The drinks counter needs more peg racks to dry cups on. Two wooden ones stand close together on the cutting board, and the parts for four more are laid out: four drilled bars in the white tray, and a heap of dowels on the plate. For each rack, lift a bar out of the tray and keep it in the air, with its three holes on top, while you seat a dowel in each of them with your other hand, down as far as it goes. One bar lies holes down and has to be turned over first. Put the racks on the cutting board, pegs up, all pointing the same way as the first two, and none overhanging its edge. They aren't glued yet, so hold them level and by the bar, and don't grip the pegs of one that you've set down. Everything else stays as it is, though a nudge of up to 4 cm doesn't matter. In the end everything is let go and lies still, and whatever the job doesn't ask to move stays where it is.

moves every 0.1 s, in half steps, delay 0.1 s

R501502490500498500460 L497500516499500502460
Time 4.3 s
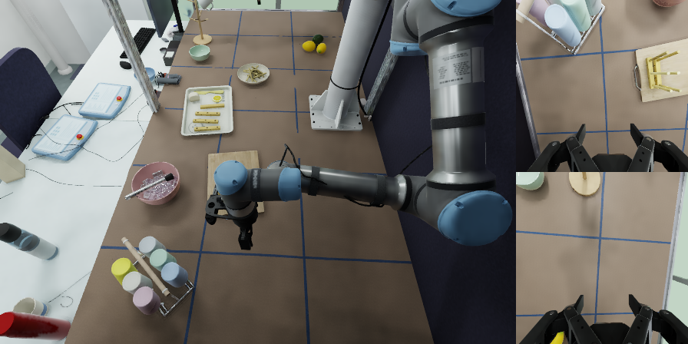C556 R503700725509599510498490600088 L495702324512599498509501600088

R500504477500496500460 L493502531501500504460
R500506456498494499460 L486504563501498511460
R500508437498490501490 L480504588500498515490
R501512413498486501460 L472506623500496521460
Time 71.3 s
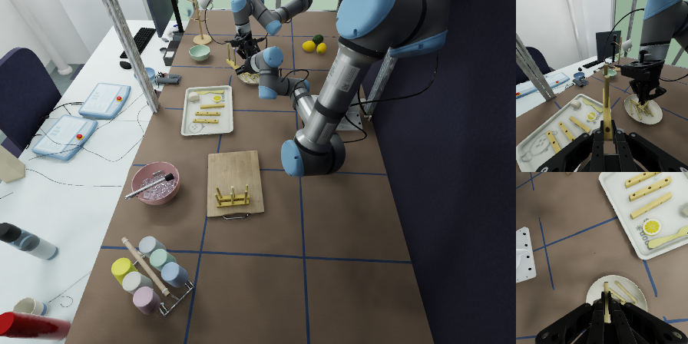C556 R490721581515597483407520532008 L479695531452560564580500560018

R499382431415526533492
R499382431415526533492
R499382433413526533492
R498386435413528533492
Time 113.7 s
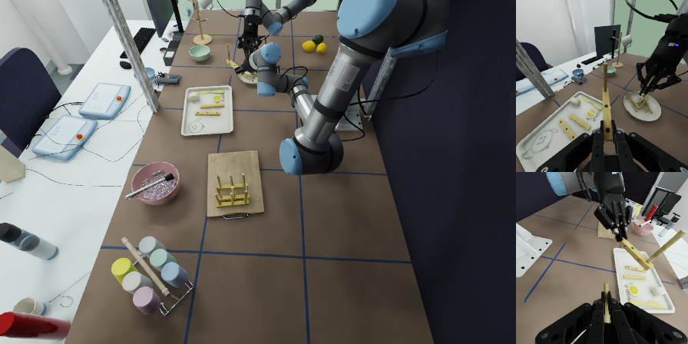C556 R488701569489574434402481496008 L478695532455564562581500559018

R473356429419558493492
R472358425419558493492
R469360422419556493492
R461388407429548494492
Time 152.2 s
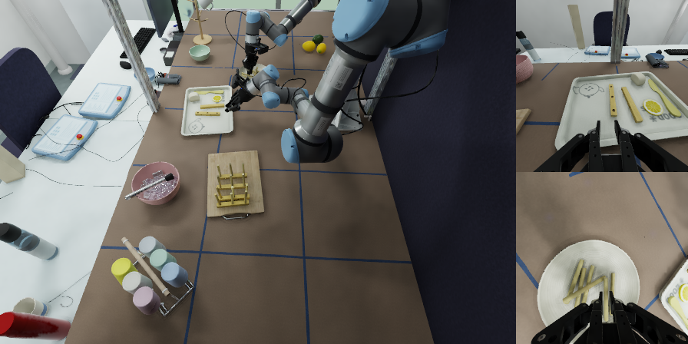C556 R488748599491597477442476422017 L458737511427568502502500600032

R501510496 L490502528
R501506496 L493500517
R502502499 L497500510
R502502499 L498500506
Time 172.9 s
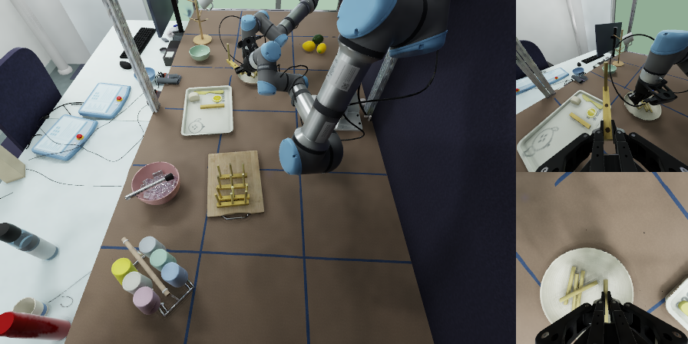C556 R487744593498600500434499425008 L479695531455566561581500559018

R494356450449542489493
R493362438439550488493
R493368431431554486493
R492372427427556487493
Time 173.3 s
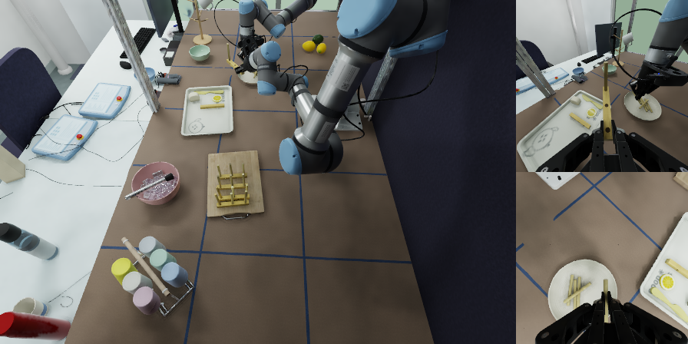C556 R486727587500598482423488437008 L479695532455566561581500559018

R492374427425558486493
R492378429425558484493
R493378431425558484493
R493378431425558484493
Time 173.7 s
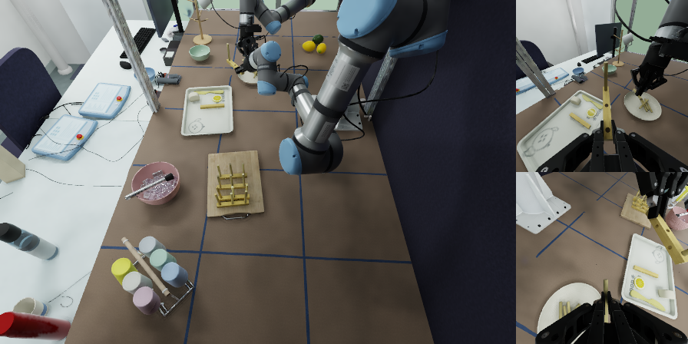C556 R485712578497588453410477464008 L479695532455566561581500559018

R493378431425558484493
R493378431425558484493
R491378433423558484493
R491380431423558486493
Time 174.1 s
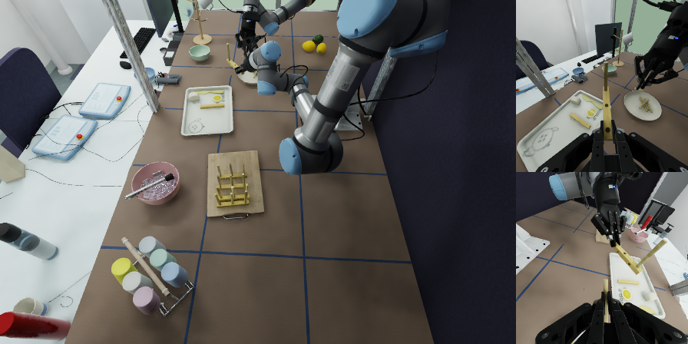C556 R484697569486570430403476495008 L479695532455566561581500559018

R491380431423558486493
R488380426423558486493
R486380421423558486493
R475406407433550487493
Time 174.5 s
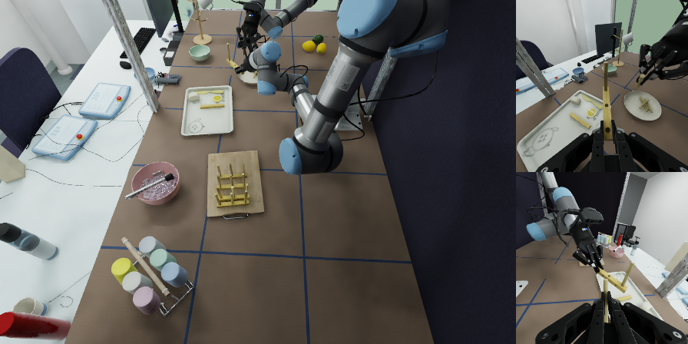C556 R483683560470547417405484525008 L479695532455566561581500559018

R464434396443542489493
R459468398460528493493
R455496404476516495493
R463508427488508499493
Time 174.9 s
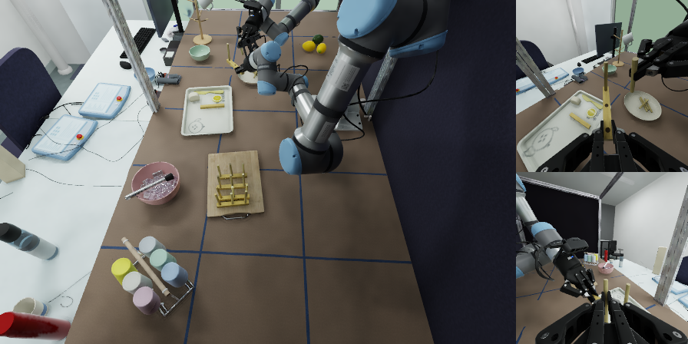C556 R479674548457527414410497544008 L479695532455566561581500559018

R472512446494504498493
R481510465
R489506480
R493504490
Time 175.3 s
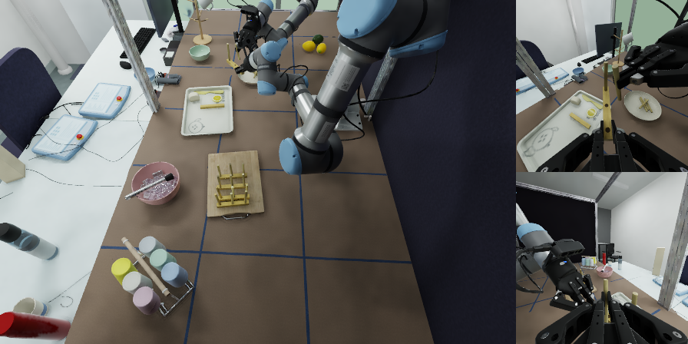C556 R476675541455525414412500547008 L479695532455566561581500559018

R495502494
R497502497
hold
hold
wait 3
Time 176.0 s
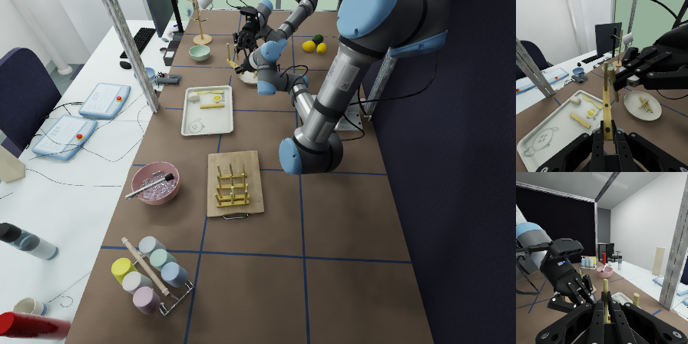C556 R475676540454525414412500547008 L479695532455566561581500559018

R497502497
R492504493
R485508487502500499493
R478512481
R477512481
R475512480504500499493
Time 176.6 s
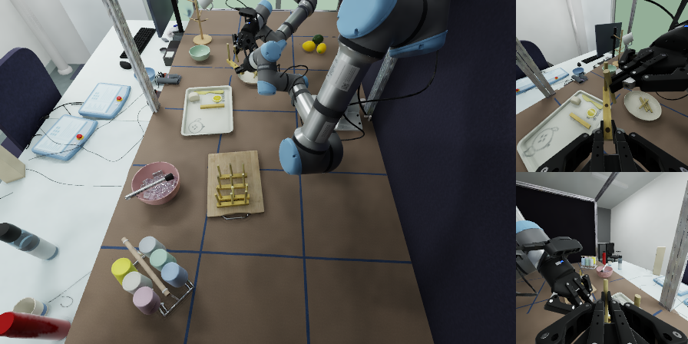C556 R474677539455525414412500547008 L479695532455566561581500559018

R479510486
R482508489
R488508492
R491508495
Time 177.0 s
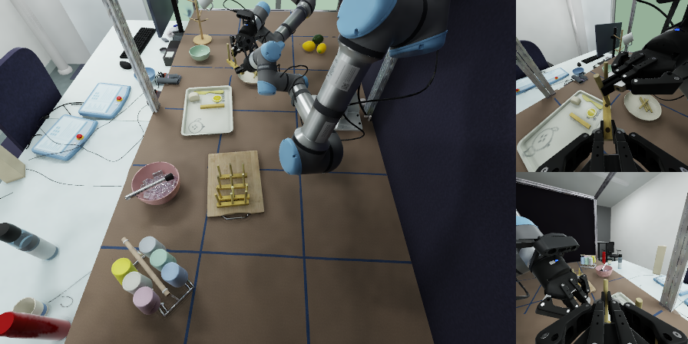C556 R471678536455526415412500547008 L479695532455566561581500559018

R494508498
R496508499
R498506499
R499506498
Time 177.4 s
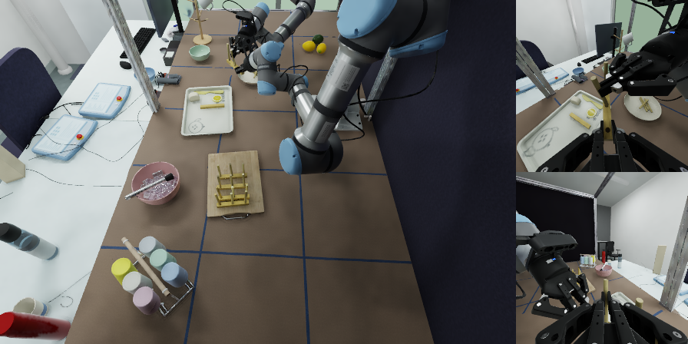C556 R470679536455527415412499547008 L479695532455566561581500559018

R499504498
R499504498
R499506498
R499506496
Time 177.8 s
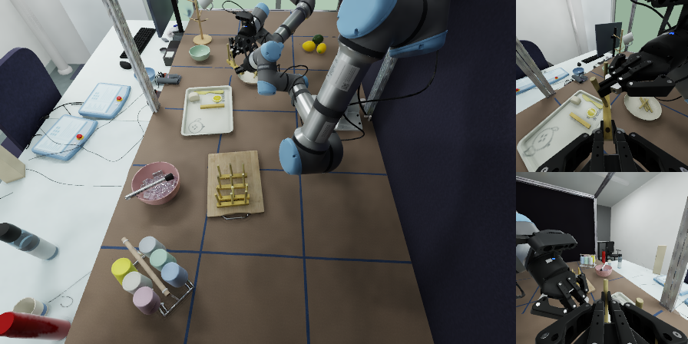C556 R470680536455526415412499547008 L479695531455566561580500559018

R501506496
R501504498
hold
hold
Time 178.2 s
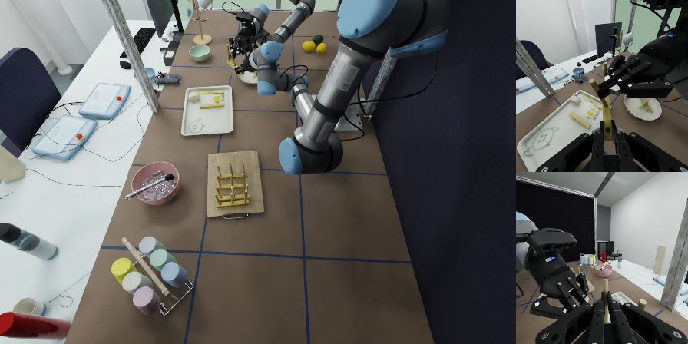C556 R470680535455527415412499547008 L479695531455566561581500559018

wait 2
R501500502496500501493
R503500505491500504493
R504500507484500506493
R505498512476500510493
R506498514472500511493
R506498514469500512493
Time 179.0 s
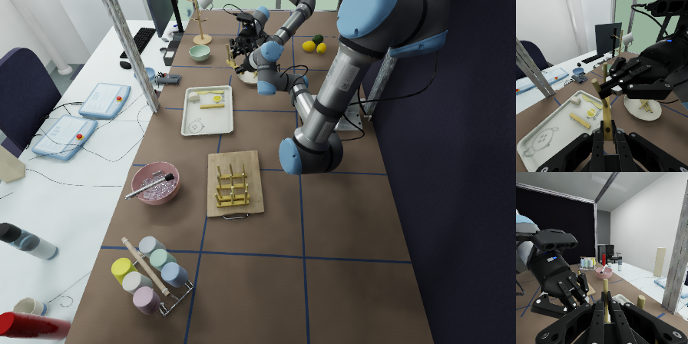C556 R470680536454520414412500547008 L479695532455566561581500559018

R506500516469500512493
R506502514469500512493
R506502514472500511493
R507504512474500509493
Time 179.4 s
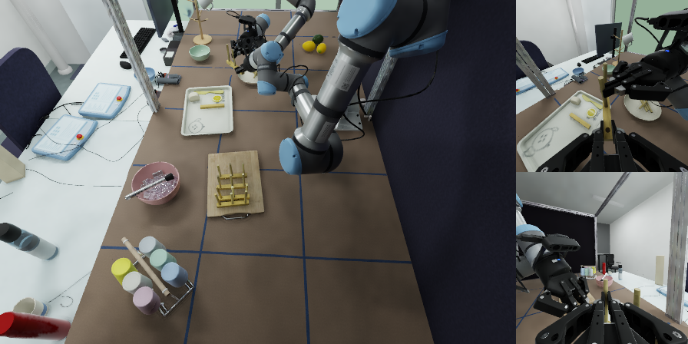C556 R471680538453507412412502547008 L479695532455566561581500559018

R505504510481500507493
R505504506488500505493
R501504502493500502493
hold
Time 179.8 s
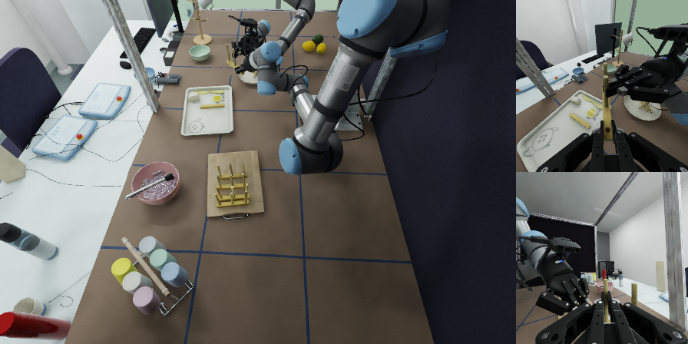C556 R472681539453498412412503547008 L479695532455566561581500559018

hold
hold
hold
hold
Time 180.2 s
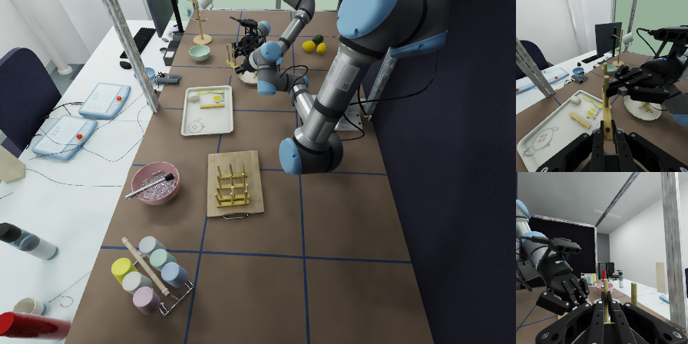C556 R472681539453496412412503547008 L479695531455566561581500559018

hold
R500500500500500500514
R500500500500500500509
R500500500500500500509
R500500500500500500509
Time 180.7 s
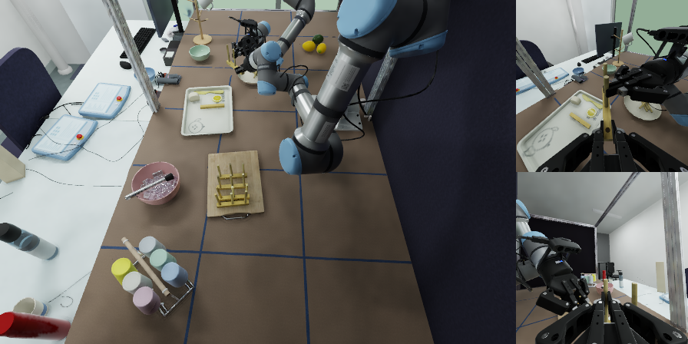C556 R472681539453497412412503547012 L479695532455566561581500559018

hold
hold
hold
hold
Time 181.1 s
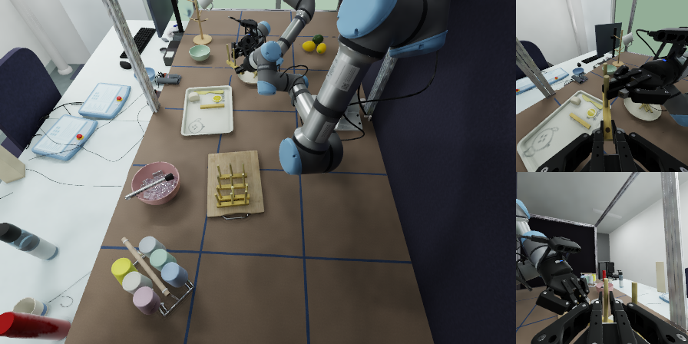C556 R472681539453497412412503547017 L479695532455566561581500559018

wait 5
R504500507
R508500515
R520500537
R529502557
R542516585511498497500
R550530608523496492500
R549554623544494484500
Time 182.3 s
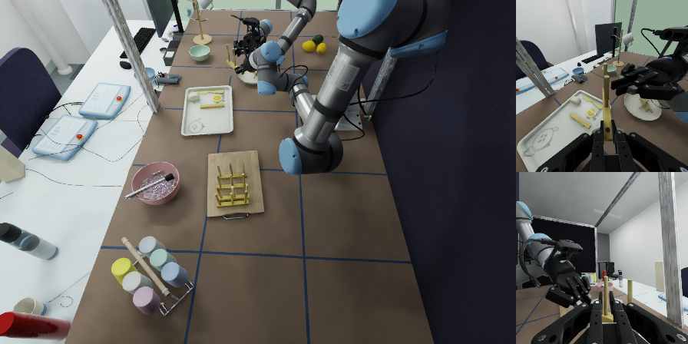C556 R475682545454498411411503546017 L479695532455566561581500559018

R547572631561492476500
R544588634575492472500
R544596636584490468500
R543600638587490467500
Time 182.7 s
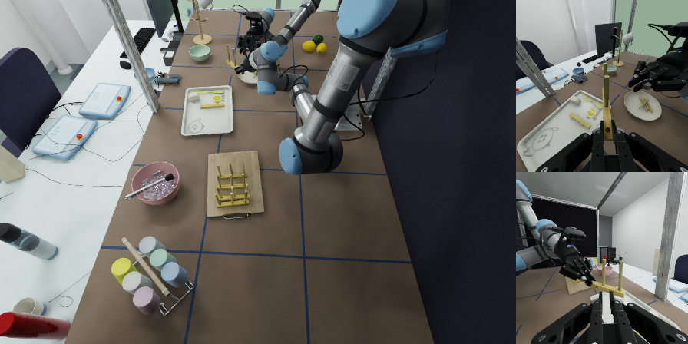C556 R481690560457522412410500544017 L479695532455566561581500559018

R542602640589490466500
R542602640590490464500
R542602642590490464500
R544602642590490464500
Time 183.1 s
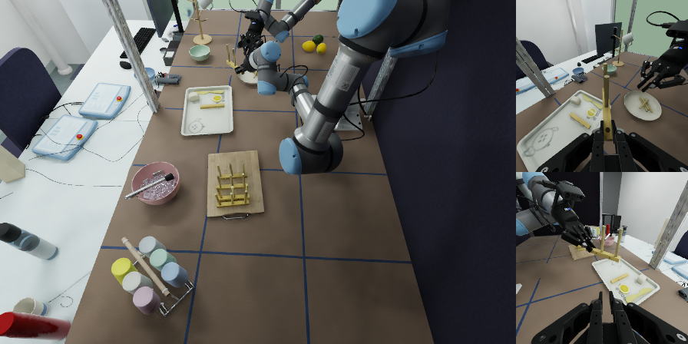C556 R485702576466558426408496539017 L479695532455566561581500559018

R544600642590490464500
R546600643590488464500
R546598643590488464500
R544592634585488467500
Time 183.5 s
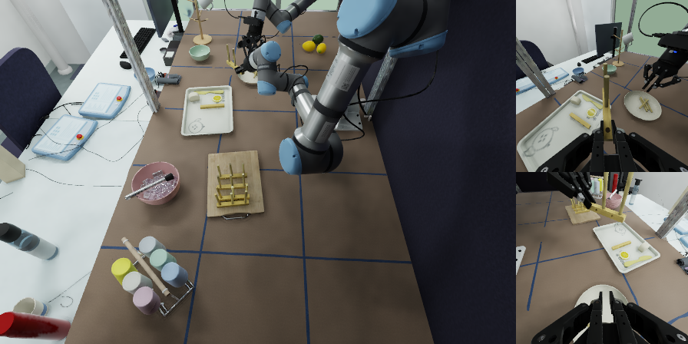C556 R490715592479585452406496534017 L479695532455566561581500559018

R542584627578490469500
R535570608568492474500
R532560591559492478500
R524544567545494482500
